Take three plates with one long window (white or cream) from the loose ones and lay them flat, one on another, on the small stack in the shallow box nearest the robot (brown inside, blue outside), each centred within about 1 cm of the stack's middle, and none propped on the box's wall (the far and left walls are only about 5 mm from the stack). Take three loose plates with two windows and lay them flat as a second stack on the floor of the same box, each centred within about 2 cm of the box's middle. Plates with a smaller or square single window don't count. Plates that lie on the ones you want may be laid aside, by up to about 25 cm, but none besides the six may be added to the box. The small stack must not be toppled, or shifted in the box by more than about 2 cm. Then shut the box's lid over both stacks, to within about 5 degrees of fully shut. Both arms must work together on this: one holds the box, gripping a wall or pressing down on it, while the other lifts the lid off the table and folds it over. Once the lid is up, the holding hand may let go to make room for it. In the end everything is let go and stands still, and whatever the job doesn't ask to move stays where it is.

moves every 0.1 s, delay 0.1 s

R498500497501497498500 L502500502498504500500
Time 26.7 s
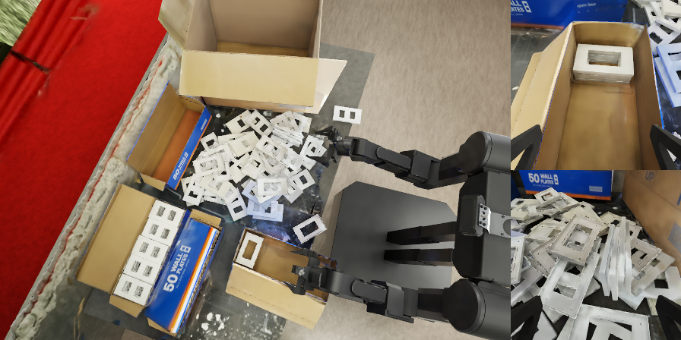C574 R551786356411539524526499597099e666794339 L524786245426564522528499596099e622794204

R496499496503493497500 L504502505496509499500
R494497494505490497495 L506502506493513499494
R492497496506489496495 L507502507491516499494
R491499493506487495494 L508501510491518499493
R491499494507487494500 L506499508491517500500
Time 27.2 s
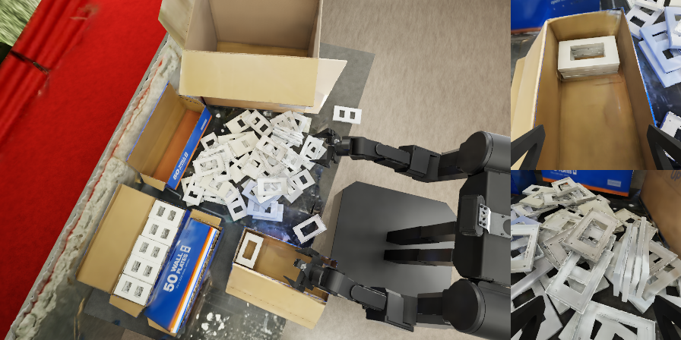C574 R549786351412545511508492599093e664792346 L528787248434568531549509587092e619791196

R491499494507487494495 L505498508491517500494
R490498493506487495500 L506500509491517499500
R491499493506487494495 L505501508491517499494e476483473
R491500494507487494500 L505501508491517499500e474481473
R490500495507487495495 L505504505489517499494
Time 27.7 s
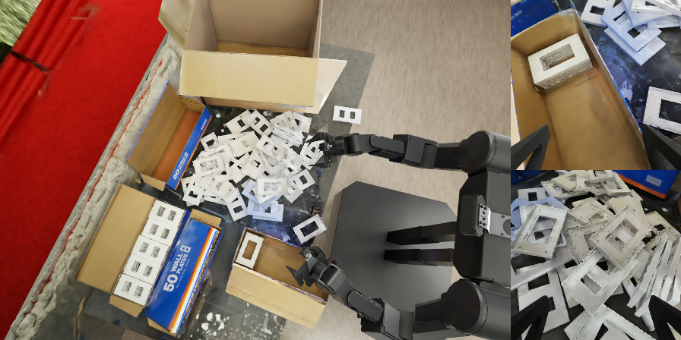C574 R545786346416555495483483597085e658787358 L532786253445573539573520565083e610785185

R491500494506487494500 L505505507490517498500
R491500494507487494495 L505505507490517498494
R490500495507487494500 L504504505490516499500e471477482
R491501495506487494495 L504504505490516498495e470474481
R491501495506487494500 L505506504489517498500
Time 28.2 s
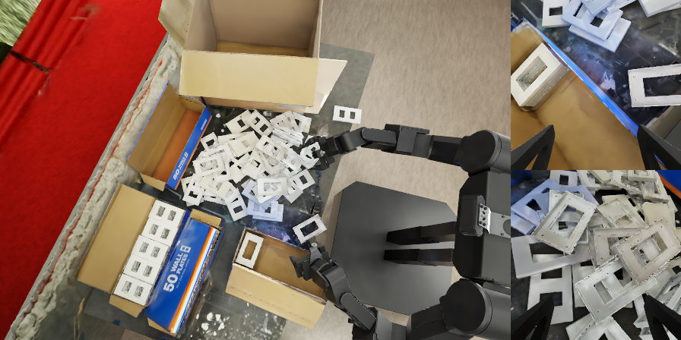C574 R541787341426565481458477588077e648781368 L536786257459581543590527535074e598776177

R491501495506488494495 L504505506490516499494
R490500495507488494500 L506506506490516498495
R490500495506487494495 L505505505490516498494e468470491
R490500495506487494500 L502504504490516499500e465466491
R491502497507488494495 L502504500488516500494
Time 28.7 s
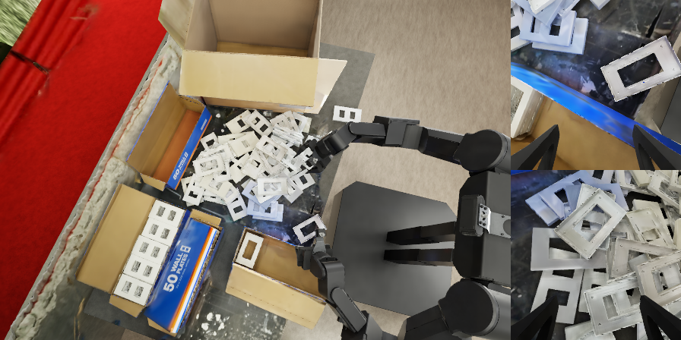C574 R538787336438573472437476574070e638775373 L540787261472587541596529505066e586767175

R491502495506488494500 L504506504489515498500
R491501495506487494495 L506506507490516498494e470473505
R490501496506487494500 L504504508491516498500e467468506
R490501496506488494495 L502503502489516499494
R490502496506488493500 L501506501489515499500
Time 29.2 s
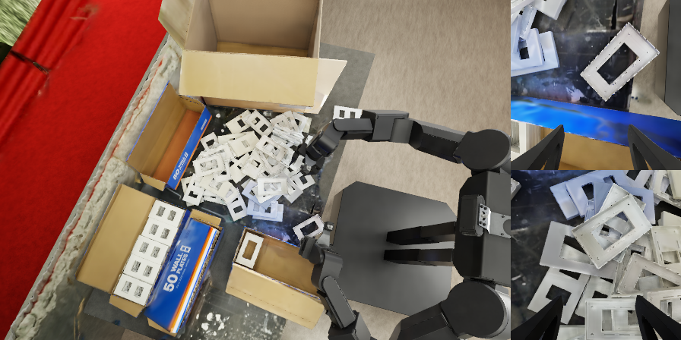C574 R535788331454582466419477554062e625767377 L544787265484593533592526470057e571753176

R491501493506488493495 L504508504490515498495e474473513
R490500491505488494500 L504505509491516498500e471469517
R490500487504486494495e469472501 L502502506489517500494
R490502488505486494500e468469501 L502505506490516499500
R491501495507487494495 L506507511491517498494
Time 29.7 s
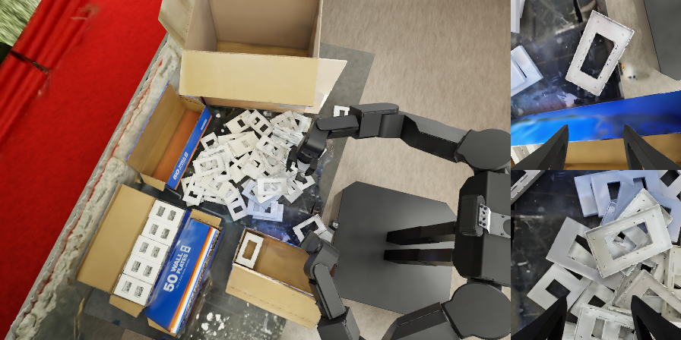C574 R532789328472590466407483531054e611756378 L547789265493598520578518441048e560741182

R493502494505488493500 L504505510491516499500e475471528
R492502489505487493495 L502503509491515499494e475465528
R492501488505486494500e468468489 L498502505489517502500
R490501490505488495500e470467489 L504507510491515500495
R491501495506490495500 L510511512491513498500e485483534
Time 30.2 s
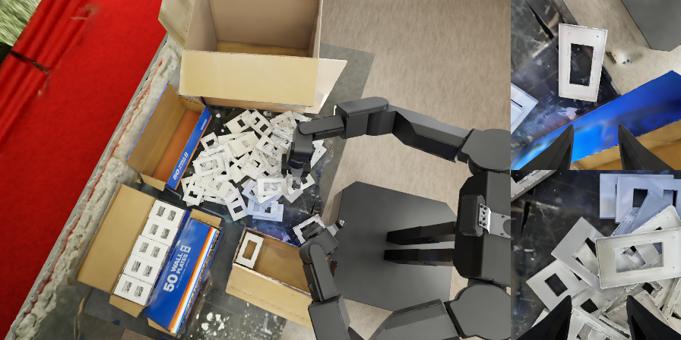C574 R530789325490595470401492507047e598743375 L549790269498600507557506418039e551731193

R491504489503494496500 L510517513495507499500e489490529
R492505487501496498500 L503518513497502503500
R494504490501497499500e488490490 L509521510
R494500494e490487495 L511521508
R495499498502498500500 L508518506e500506511
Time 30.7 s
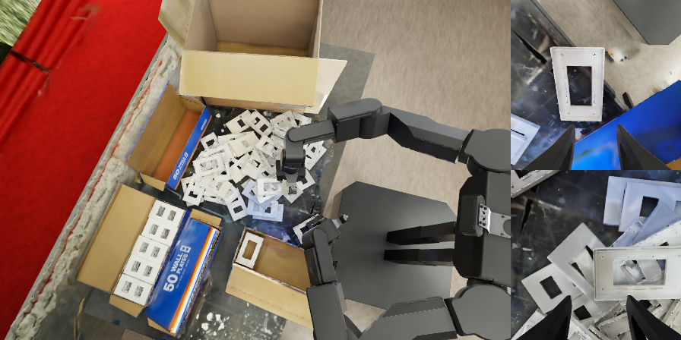C574 R527792322497596474400497498047e589737369 L554798274499600501549501413038e548730203

R496502497 L503515505e499502509
R497504494 L503513503
R498502492 L501511504
R498502493e495493497 L503511504
R498502494e495491498 L505513504
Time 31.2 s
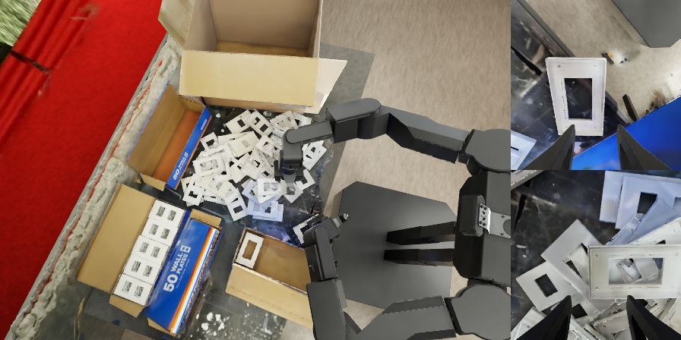C574 R525793321498596473400497498047e588735368 L554802275499600501549501413038e548732205

R498502499503498501500 L504512505
R497500499 L504510505
R498499498 L502507504
R499499497 L501505503
R499499497 L501503503
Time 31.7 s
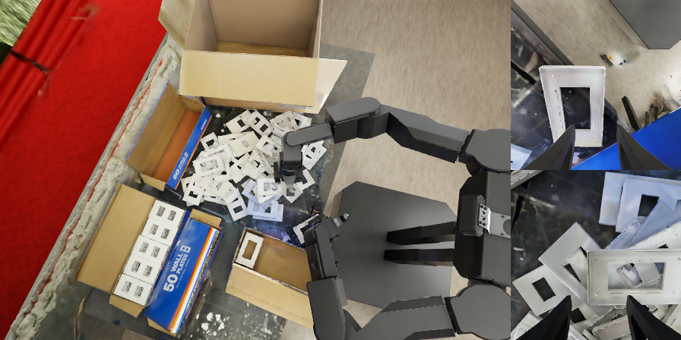C574 R525794321497597474400497497047e587733368 L555805275499600500549501413038e549734206

R499499497 L501503504
R499499497 L502503504
R499498496 L502503504
R499499497 L502503502
R499499497 L501502500
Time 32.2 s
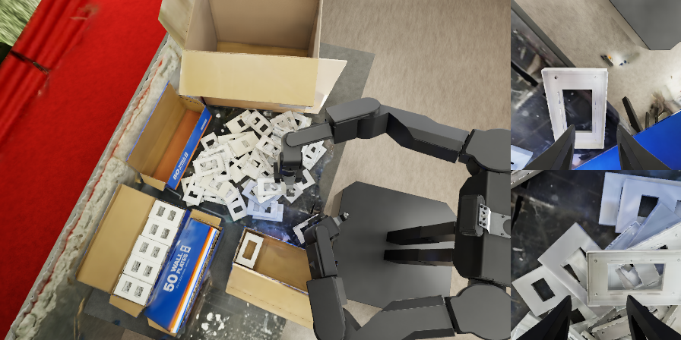C574 R525794320497597474400496497047e587733368 L556805276500600500549500413038e549735207

hold
hold
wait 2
R500508500499500499500 L500508499500501499500
R500515499 L500515497
R501517497498501498500 L500517496
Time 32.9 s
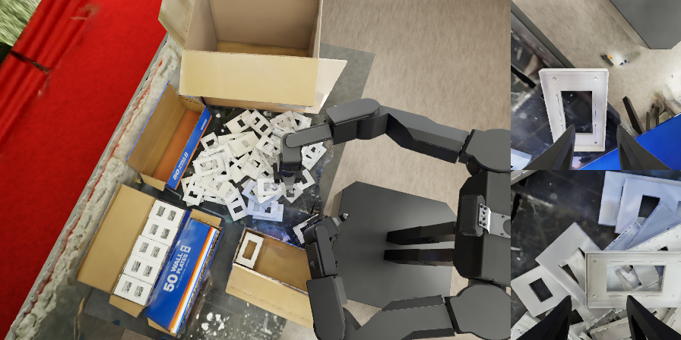C574 R524795320497597475400496496047e586734367 L556807276500600500548500412038e549736207

R503515496498501498500 L500511498
R504514498e498498498 L498507500
R503512499e497494499 L497506501
R504512505503499498500 L499507501
R500508505 L499507501501500500500
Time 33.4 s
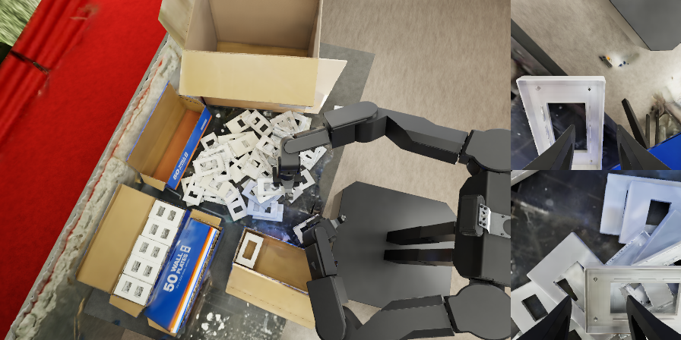C574 R525801318499596472400498497047e585734365 L556813275500600500549500413038e551740206

R499508504 L499506501
R501508499 L500506500e499499502
R502507497 L499504500e498496502
R503505499e499496501 L498501498
R503504500e499495502 L498500498
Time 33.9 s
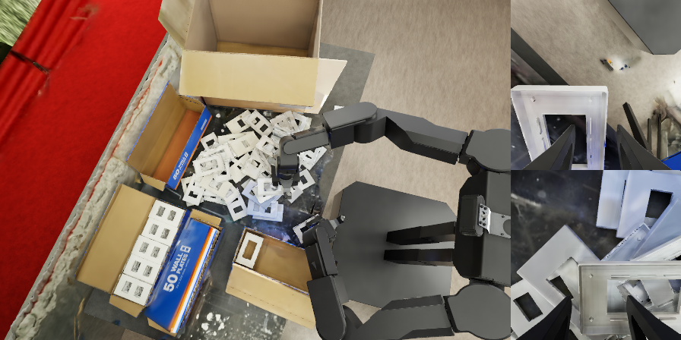C574 R524804319499596473400498497047e585734364 L556816275502600501549500413038e551741207

R503502503 L498500498
R500499503 L498500498
R501499503 L498500498
L498500498
R501500502 L498500498
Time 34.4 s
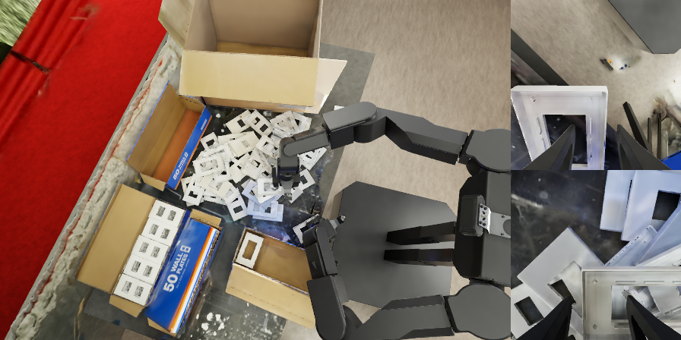C574 R525804318499596473400498497047e584733364 L556816275501600501548500413037e551741207

R500500503 L498500498
R501500503 L498500498
R500500502 L499500499
L498500499
hold
